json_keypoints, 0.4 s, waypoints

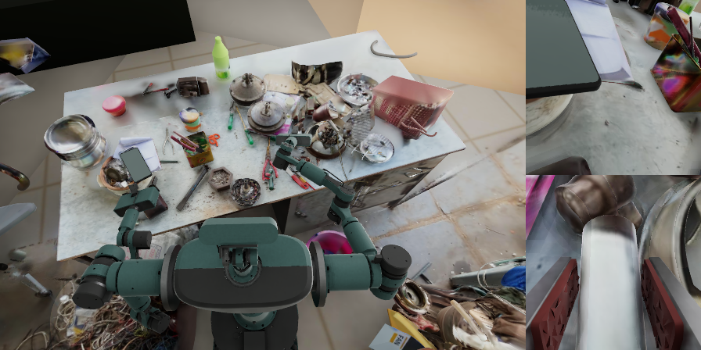R 699 -232 52, 69 -28 -67, -20 -96 20, 29. L 407 422 152, 93 2 -36, 13 -95 29, 86. Camera -138 -47 1189, 48 -1 -88, -2 -100 0
{"right": {"points": [616.3, -198.3, 132.4, 703.7, -208.6, 47.3, 694.0, -255.3, 56.9]}, "left": {"points": [294.6, 419.5, 195.0, 413.5, 371.5, 167.4, 399.7, 472.1, 136.8]}}

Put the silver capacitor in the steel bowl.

{"right": {"points": [589.6, -232.0, 268.2, 679.3, -254.9, 191.1, 674.2, -274.1, 193.5]}, "left": {"points": [294.8, 419.4, 195.2, 413.7, 371.5, 167.6, 399.9, 472.0, 137.0]}}
